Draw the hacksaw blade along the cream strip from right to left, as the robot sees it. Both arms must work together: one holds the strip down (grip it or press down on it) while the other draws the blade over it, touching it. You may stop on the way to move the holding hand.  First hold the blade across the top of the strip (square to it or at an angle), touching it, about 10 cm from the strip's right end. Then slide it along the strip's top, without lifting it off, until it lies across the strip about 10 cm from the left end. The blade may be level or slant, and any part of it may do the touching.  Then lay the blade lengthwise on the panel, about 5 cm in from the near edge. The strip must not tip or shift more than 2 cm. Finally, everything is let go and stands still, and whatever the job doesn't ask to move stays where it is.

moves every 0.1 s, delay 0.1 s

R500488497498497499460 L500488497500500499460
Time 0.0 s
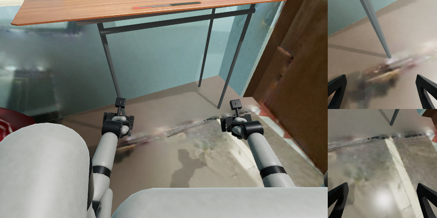C546 R585660383511567573598481502090e576605266 L444656384485564575597522500089e456605265

R504476493496495498460 L499476494500501499460
R506461490494491496468 L499460492500501499460
R507455486492489495488 L496455488499501499460
R506449485492487495500 L497449487499501498461
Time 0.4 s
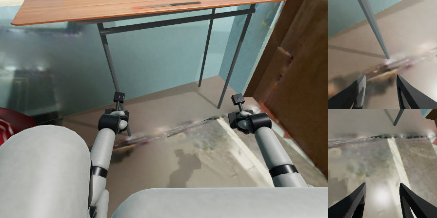C546 R585647379505573568597480515042e584602265 L446642382488564575598520499023e453605263

R506445487492487495500 L498449486499502498477
R507442488493487494500 L498448486499502498500
R507441488493487494500 L498448486499502498500
R508442486492487494500 L498447487499501498500
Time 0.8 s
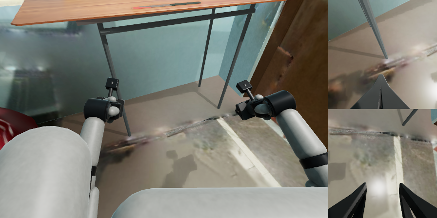C546 R584626373495580559591479537042e599591266 L446622375492567574599516496000e449603262

R510440488492487494500 L499443488500501498500
R510440489493488494500 L500443489501502498500
R510442489494489494500 L500446490500502498500
R509447489494490494500 L499452490
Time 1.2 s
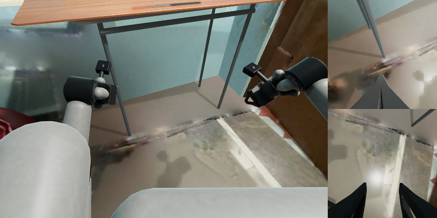C546 R584605368488587548581480556042e613571269 L446601370496569572599512494000e445599266

R510450490495491494500 L499452491501501499500
R508454491495492495500e516427497 L495456490500500500500
R504457490494491496500e512424495 L494458491499500500500
R510454493496493495500 L496461492501502500500
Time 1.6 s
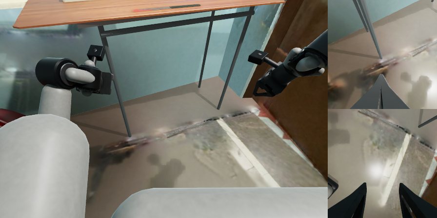C545 R583590364485591538571483569042e619549271 L446586370501568573599508491000e439591271

R511465499499497496500 L496473494499499501500
R508471497498497497500 L500474494498499500500
R506472493496495498500 L501473492
R507465492496494497500e502441495 L500468491498500499500
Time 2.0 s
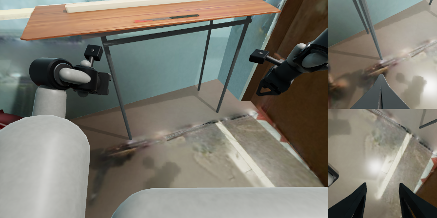C546 R585592357485594532564485576042e621541266 L447588364502568573599507490000e438592265

R509459496498495496500e501440496 L498466492500501499500
R508469499499498497500 L498477494498499500500
R507471498499497497500 L499477493
R506471494497495497500 L499472492
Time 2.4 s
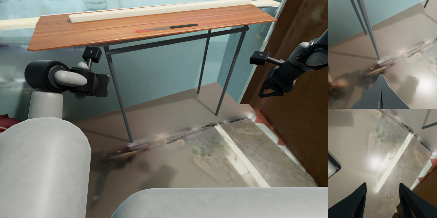C545 R584593358485594529559485579042e619537267 L444591364503569573599506490000e436595266

R507465493496495497500 L500466492499500500500
R507461495497495497500 L498466492500501499500
R506471499499497497500 L498477494498499500500
R507473498498497497500 L498478494
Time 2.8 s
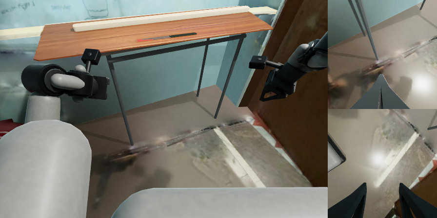C546 R587589356486596522551488585042e622530266 L447587361505569572599505489000e438591263

R506470494497495498500 L500473492498500500500
R506465494497494497500e499453496 L501467492
R508461495497495496500 L498465492
R507459496497495497500 L498466491498499500500
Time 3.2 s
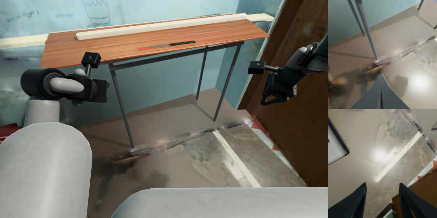C545 R586591350485598515544493590042e622528264 L448587358507569572599503488000e439592260

R508459497498494497500 L498468491500501499500
R508474497499497497500 L498477494498499501500
R508475497498498497500 L500477494
R506470494497496497500 L501473492498500500500
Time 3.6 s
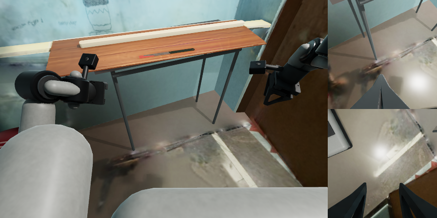C545 R587592352487598512537494593042e622527266 L448590358507569572599502488000e438593261

R505465493496494497500 L500468491498500499500
R506464494496494497500 L499466492
R507462495497494497500 L498467492500501500500
R507473497499497498500 L499476494498499501500
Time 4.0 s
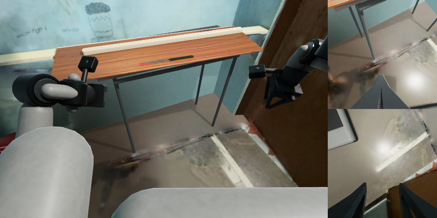C546 R586593348488599504528499596042e621528265 L447591355511569571599499486000e437595258

R507477498499498498500 L499480494
R506477497498497497500 L501480494498500500500
R506484497498499498500 L500484496
R505491499e499484499 L500490497
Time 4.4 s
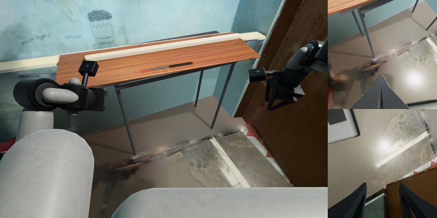C546 R587593347491600502525500597042e620527264 L447592354510571570599500486000e436595257

R505497500e499490499 L499497498
R504495502 L499499498
R502493505 L499499498
R502495503 L499498499
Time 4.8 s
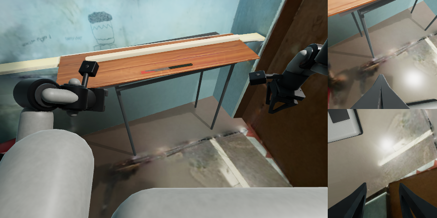C545 R587597346491600500525502597042e619527265 L447595355511571570599499486000e436597258

R502496503 L498498499
R503495503 L498498499
R503495503 L499498499
R503496503 L499498499
R503496503 L498498499
R503496503 L498498499
R503496503 L499498499
R503496503 L499498499
R502496502 L498498499
R501497501 L498498499
R501497501 L499498499
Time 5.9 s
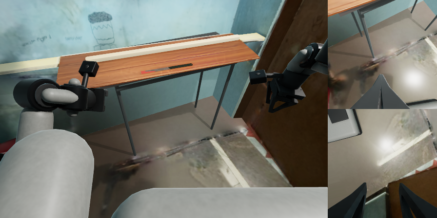C545 R587597347491600501526501597042e619527266 L447595355511571570599499486000e435597258

R501497500 L499498499
R501498500 L498498499
R501498500 L498498499
R501498500 L499498499
R501498500 L498498499
R501498500 L498498499
R501498500 L499498499
R501498500 L499498499
R501498500 L499498499 B505500503
R500498500 L499498499 B510500505
R500498501 L498498499 B515500506
R500498501 L499498499 B518500506
R501498500 L499498499 B520500506
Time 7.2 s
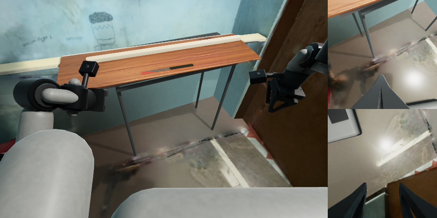C546 R587597346491600501525501597042e619528264 L447595354511571570599499486000e436597257

R501498500 L499499499 B520500506
R500498501 L499498499 B520501506
R500498501 L499499499 B520501506
R501498500 L498499499 B519501507
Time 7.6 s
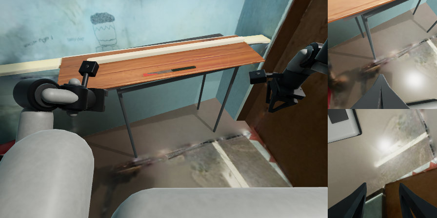C545 R589595349491600501525502597042e621525267 L448593356511571570599499486000e437595259

R501498500 L498499499 B519501507
R501498501 L499498499 B519501506
R500498501 B520501506
R501498500 B520501506
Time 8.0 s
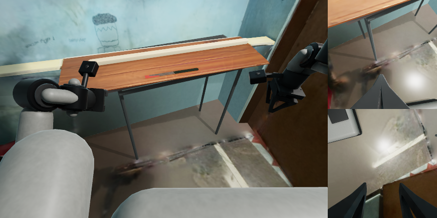C545 R587601347491600501524501597042e621532266 L447599353509571570599499487000e437601256

R501498500 B520501506
R501498501 B520501507
R500498501 B520501507
R501498501 B520501506
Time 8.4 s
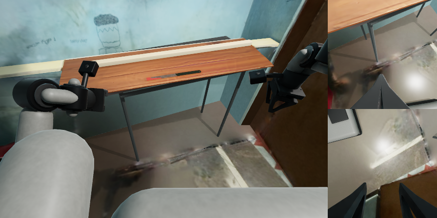C545 R587597348491600501524501597042e620528267 L446596355510571570599500487000e436598258

R501498500 B519501506
R501498500 B519502506
R501498500 B519502506
R500498501 B520502506
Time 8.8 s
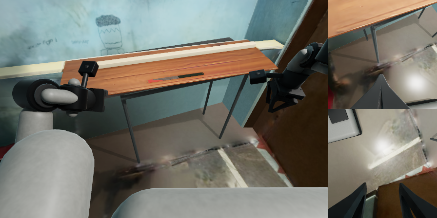C545 R587597350491600501523501597042e621527269 L447595354509571570599500488000e438597257

R500498501 B520501506
R501498500 B520501506
R501498500 B520501507
R500498501 B520501507
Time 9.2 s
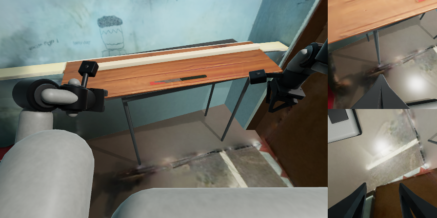C546 R587598345491600501524501597042e620528264 L446596351509571570599500487000e436598254

B520501506
R501498500 B520501506
R502498500 B520501506
R501498500 B519501506
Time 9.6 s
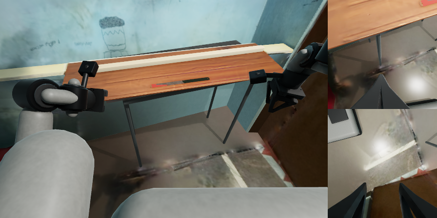C546 R591596349491600501524501597042e624527267 L451594355509571570599500487000e441597258

B519501507
B519501507
R500498501 B520501506
R500498501 B520502506
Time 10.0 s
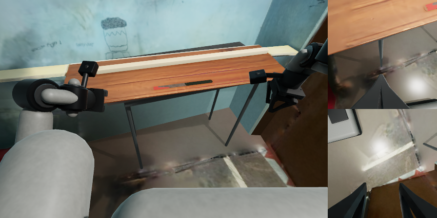C545 R588596350491600501522501597042e622527269 L447594354508571570599500489000e439596256

B520502506
B520502506
B520501506
B520501506
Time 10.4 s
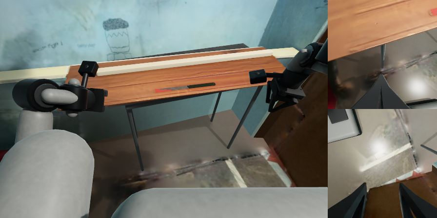C545 R583600346491600501524501597042e616530264 L442598351509571570599500488000e433600253

B520501507
B520501507
B520501506
B520501506
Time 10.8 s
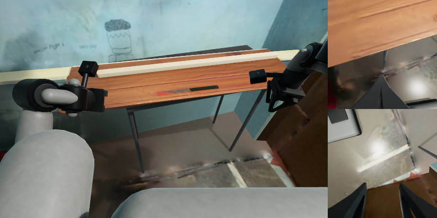C546 R587594351491600501524501597042e620524269 L446592356509571570599500487000e436594259

B520501506
B519501506
B519501507
B519501507
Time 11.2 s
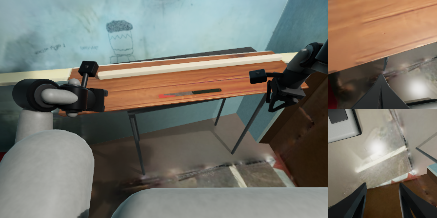C546 R588598347491600501524501597042e621529266 L447596353509571570599500487000e437598256

B520501506
B520501506
B520501506
B520501506
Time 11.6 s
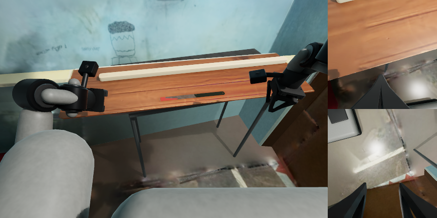C546 R589598346491600501525501597042e622528264 L448596353510571570599500486000e438598256

B520501506
B520501506
B520501506
B520501506
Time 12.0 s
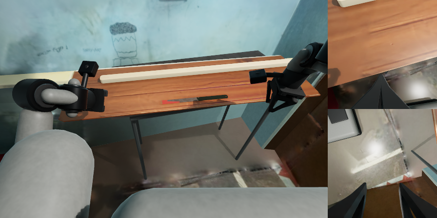C545 R587597349491600501524501597042e620528268 L446596355509571570599500487000e437598258

B520501507
B520501507
B519501506
B519501506
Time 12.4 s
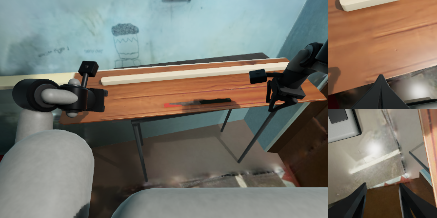C545 R588595350491600501524501597042e621526268 L447593355509571570599500487000e438596258

B519501506
B520501506
B520501507
B520501507
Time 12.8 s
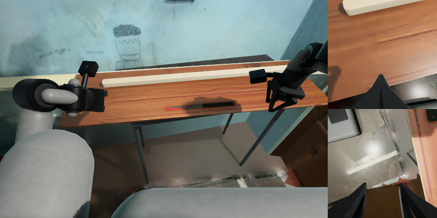C546 R588596349491600501525501597042e620527267 L447595356510571570599500486000e437597259

B520501506
B520501506
B520501506
B520501506
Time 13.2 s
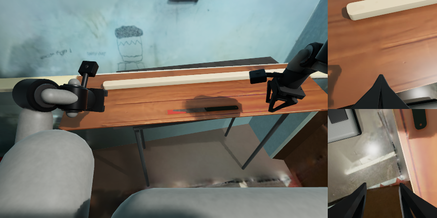C546 R591599346491600501525501597042e624529264 L451597352510571570599500487000e441599255

B520501507
B520501507
B520501506
B520501506
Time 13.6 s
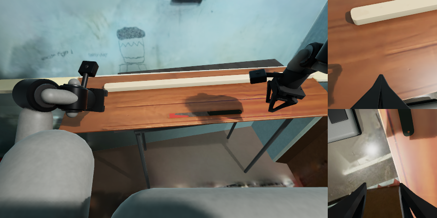C546 R587597348491600501524501597042e620528266 L446596354509571570599500487000e436598257

B520501506
B520501506
B520501506
B519501507
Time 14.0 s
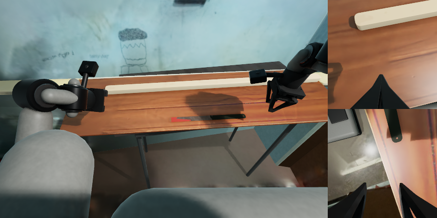C546 R590594347491600501525501597042e622525265 L449592354510571570599500486000e438594256

B519501506
B519501506
B520501506
B520501506
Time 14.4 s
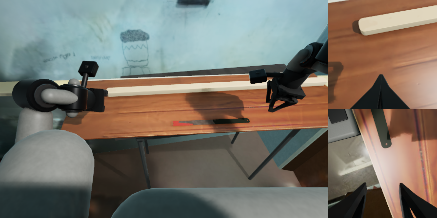C546 R588597347491600501525501597042e620528265 L447596353510571570599500487000e437598256

B520501507
B520501507
B520501506
B520501506
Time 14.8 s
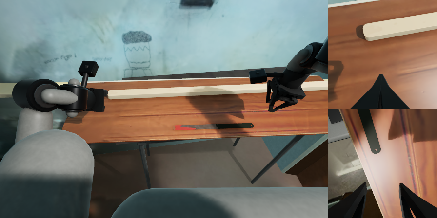C546 R584597349491600501525501597042e617527268 L443595356510571570599500486000e433597259

B520501506
B520501506
B520501507
B520501506
